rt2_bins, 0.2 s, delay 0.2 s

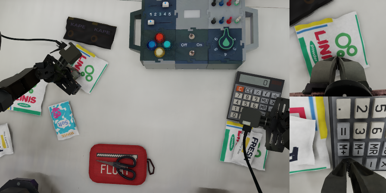R 307 -473 27, 10 -2 -99, 97 -20 11, 0. L 446 164 25, 19 -20 -96, -70 -71 1, 0. Camera 297 -187 860, 9 13 -99, 4 -99 -13

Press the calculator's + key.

0 141 120 140 122 116 128 255 128 128 128 128 128 128 255
